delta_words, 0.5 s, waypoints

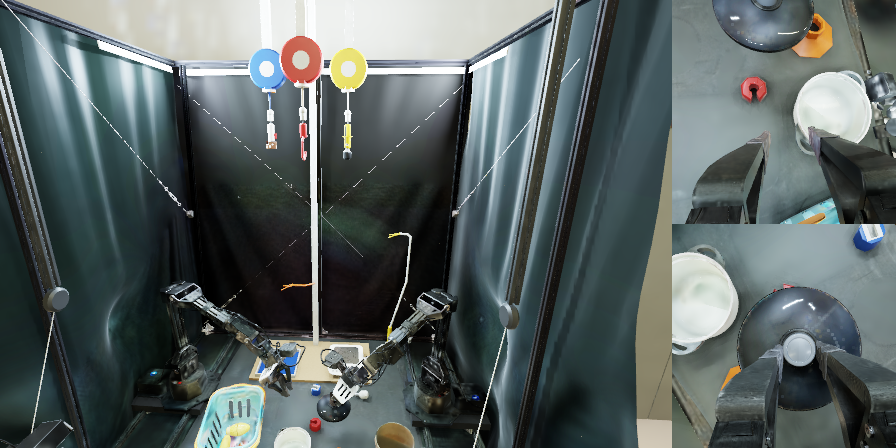R 1 872 875, -50 82 28, 53 3 85, 26. L -157 857 897, 59 78 -22, -18 -14 -97, 29. Camera 1026, 0 28 96, 100 -1 0

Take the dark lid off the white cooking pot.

R right 73 down 59 away 44 ccw 11 close 26 L right 5 down 36 near 40 tipaway 10 cw 2 tipleft 13 close 1
